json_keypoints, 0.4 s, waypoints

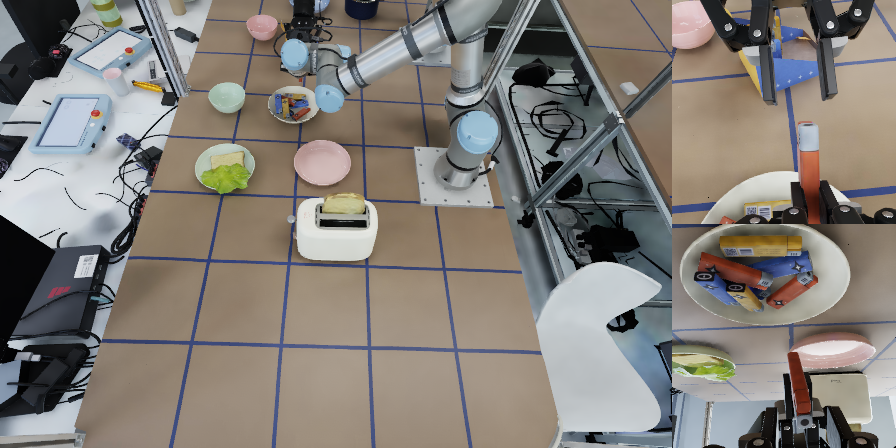R 551 -17 195, 1 85 -52, -100 2 2, 34. L 552 51 157, 1 -69 -72, -100 4 -5, 12. Camera 456 1138 999, -4 -49 -87, -100 -1 5
{"right": {"points": [550.2, -118.9, 257.4, 578.3, -17.2, 194.1, 524.0, -16.1, 195.1]}, "left": {"points": [551.1, 134.3, 243.1, 535.7, 51.7, 156.0, 567.8, 50.3, 157.6]}}

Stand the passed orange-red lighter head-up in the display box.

{"right": {"points": [552.0, -114.0, 258.0, 579.3, -10.0, 198.1, 524.8, -10.1, 197.8]}, "left": {"points": [552.5, 135.5, 245.3, 543.3, 50.6, 160.4, 563.3, 50.7, 160.5]}}
